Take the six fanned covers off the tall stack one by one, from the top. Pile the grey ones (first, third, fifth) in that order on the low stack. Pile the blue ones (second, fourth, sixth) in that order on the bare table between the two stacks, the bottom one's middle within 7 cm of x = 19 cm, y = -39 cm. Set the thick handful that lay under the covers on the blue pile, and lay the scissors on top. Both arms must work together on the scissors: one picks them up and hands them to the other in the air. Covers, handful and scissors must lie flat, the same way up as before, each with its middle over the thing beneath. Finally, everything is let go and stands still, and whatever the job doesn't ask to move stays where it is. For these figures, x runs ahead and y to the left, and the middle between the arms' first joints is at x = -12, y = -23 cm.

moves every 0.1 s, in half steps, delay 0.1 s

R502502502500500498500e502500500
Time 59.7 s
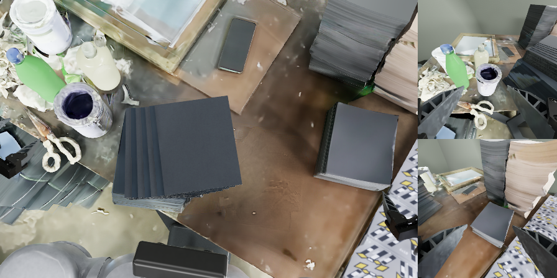C576 R597685274482559579597499524082e571655157 L402688304544559567585496448083e388643185

R511508507501500492500e506500503
R524514515500500484500e511500507
R533520522501500476500e519500510
R542520531502498468500e524498513
R545520539504498461500e528498517
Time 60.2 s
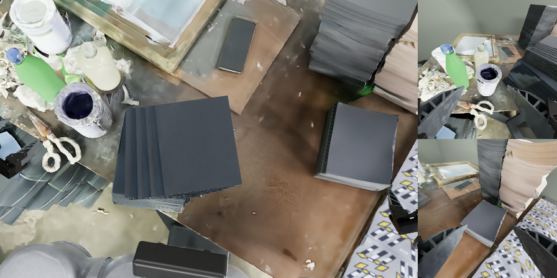C576 R603689278491561579596484523082e573655158 L402688304544559567585496448083e388643185

R546516551507494457500e533498522
R541508560511490452500e537498526
R536500566514488448500e539498528
R521490574518482446500e540496532
R501482580520476445500e542496535
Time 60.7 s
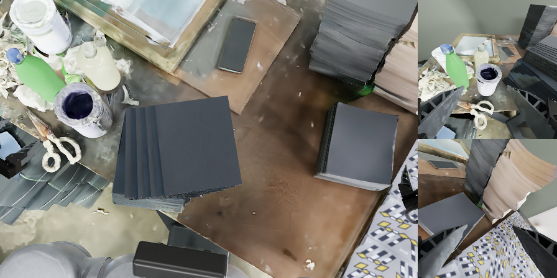C576 R615690292512552585577442525082e581654164 L402688304544559567585496448083e388643185

R478474585524470447500e543494539
R452470586528464448500e543494543
R423470581531458452500e541494546
R396470572531452456500e542492548
R372476557530446462500e540490550
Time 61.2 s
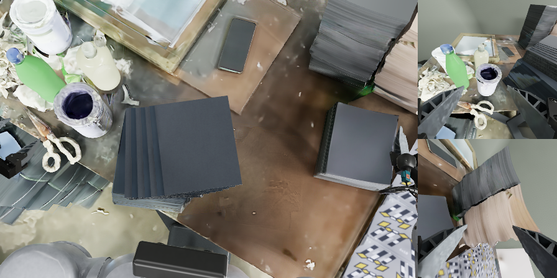C576 R605682312502523597532408521082e591653174 L402688304544559567585496448083e388643185

R353484537529442469500e536490550
R343494514527438475500e534490550
R338504490524434481500e530490551
R341514468518434486500e528490551
R351520449513436490500e524490550
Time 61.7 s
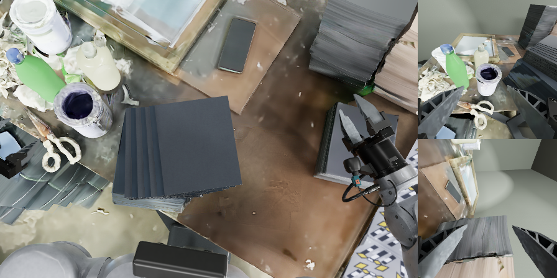C576 R566679316452503588500400503082e600651186 L402688304544559567585496448083e388643185

R366524435509438495500e522490548
R383528425504440498500e519490546
R400528419500444500500e517490542
R420526421498452502500e513490539
R439524424494458503500e510490533
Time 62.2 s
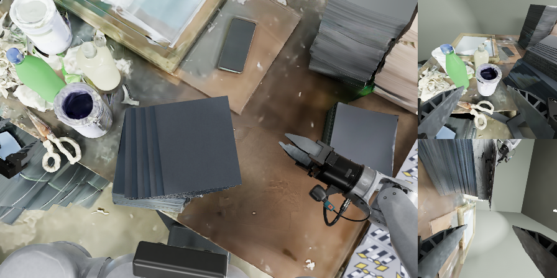C576 R535685297414500551498400495082e604648197 L402688304544559567585496448083e388643185

R454520433492464501500e509492529
R468516445494472501500e507494523
R477512460494480503500e504496518
R487508477496488500500e503498512
R497502492e501500506
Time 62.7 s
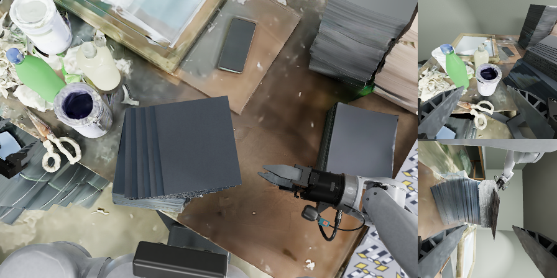C576 R525689283404500527500400500082e606647202 L402688304544559567585496448083e388643185

hold
hold
hold
hold
R492496501500500500487
R484490504500500500487
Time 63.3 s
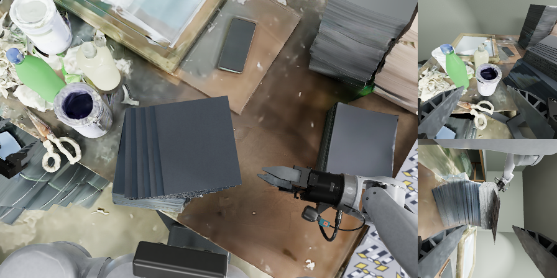C576 R525689282403501526499400500079e606647203 L402688304544559567585496448083e388643185

R478484503500500502478
R478484503500500502484
R478486503500500500477
R478484505500498500485
R478484505502498500478
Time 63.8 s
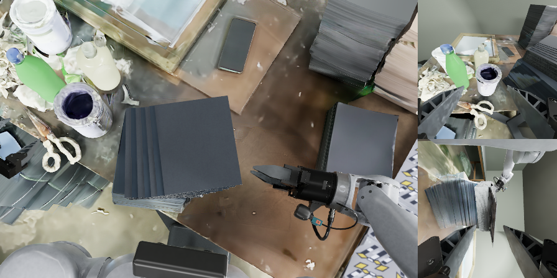C576 R520687283404500526500400501045e606646204 L402688304544559567585496448083e388643185

R478486503502500500485
R476488503500500500487
R476490505500500502493
R476494505
R474498503
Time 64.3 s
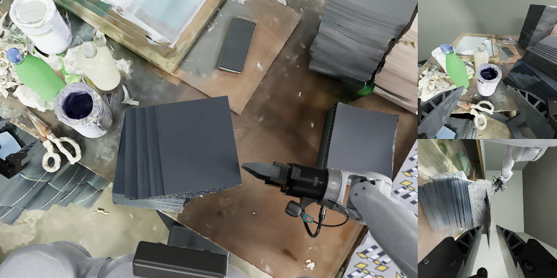C576 R515684285404500527500400500022e607646206 L402688304544559567585496448083e388643185

R484500500500498500478
R492500497500498500478
R498500498500500500491
hold
hold
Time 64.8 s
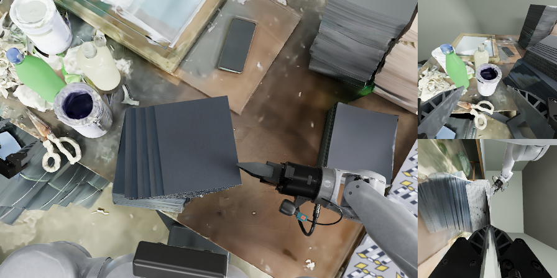C576 R513684285403500526500400500001e607645208 L402688304544559567585496448083e388643185

hold
R510482501
R521462504
R548446515502512500500
R571444518502522500500
R585440522502528502500
R587440522504528502500
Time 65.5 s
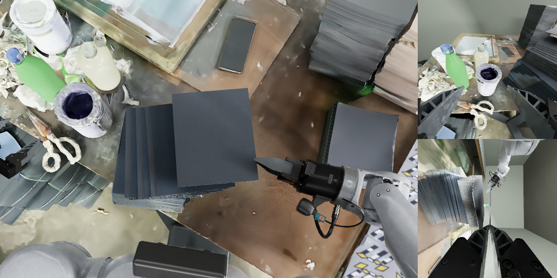C576 R523674287406501534500400501001e604649195 L402688304544559567585496448083e388643185

R585444518504526500500e473494441
R584448516502524500499e476482452
R572462514498520498499
R560468511498518500499
R533482506500510500499
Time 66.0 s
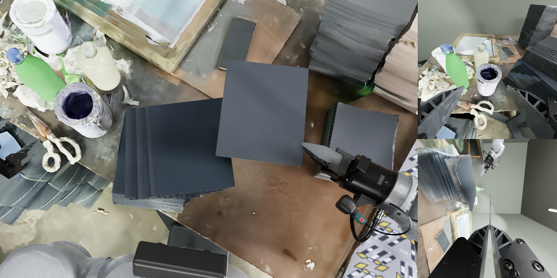C576 R542661291414500552500400500001e598649182 L402688304544559567585496448083e388643185

R512496503
hold
hold
R509502505500502500499e500502500
R532512514502508502499e500506504
R562526529505516506499e503512508
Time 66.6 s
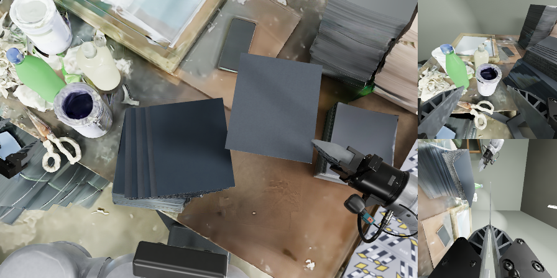C576 R546660293417500555500400500002e597649180 L402688304544559567585496448083e388643185

R587542540503522506499e506516513
R607560540503524506499e508520519
R621578534502526504499e509522523
R626596524500526500499e509522525
R620606508500524496499e509522527
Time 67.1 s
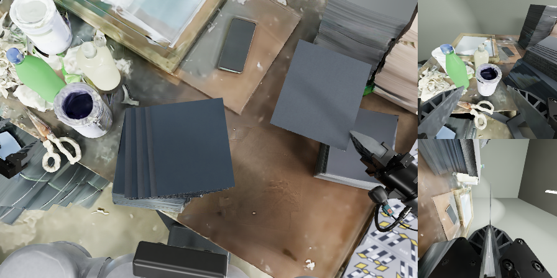C576 R571675300429495571504400497002e598653184 L402688304544559567585496448083e388643185

R614614491497520492499e509520527
R602616474495514491499e509518529
R588610462493508489499e509516529
R575598453493504489499e509512527
R563580451493502489499e509508523
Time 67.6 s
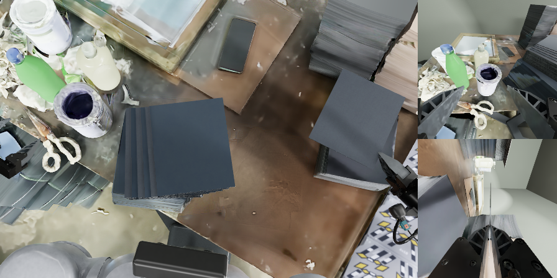C576 R596704294438503579496400500002e600657190 L402688304544559567585496448083e388643185

R549564452491498489499e506506517
R534544462493498493499e504504514
R522522479496500496499e503502508
R509508493e502500504
hold
